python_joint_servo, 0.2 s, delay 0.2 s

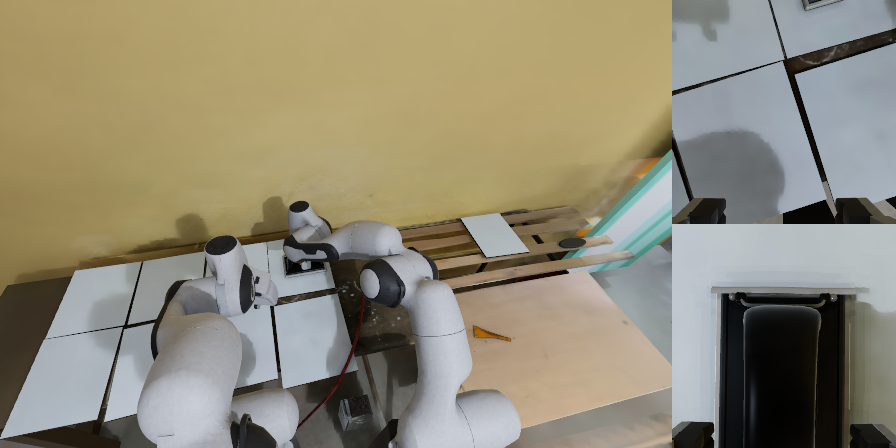R joints 11 58 26 -75 -28 126 -13, 635 145 73, 0 0 -100, 98 20 0, 67. L joints 13 -36 -4 -165 -3 129 62, 315 286 264, 0 0 -100, -8 -100 0, 55. Camera -110 48 1088, 67 -3 -74, -1 -100 3
right.servo_j([0.199, 1.004, 0.461, -1.317, -0.490, 2.206, -0.220])
right.gripper.move(0.067)
left.servo_j([0.235, -0.629, -0.061, -2.877, -0.054, 2.247, 1.081])
left.gripper.move(0.055)

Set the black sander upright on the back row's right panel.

right.servo_j([0.186, 0.959, 0.478, -1.341, -0.480, 2.180, -0.222])
left.gripper.move(0.056)
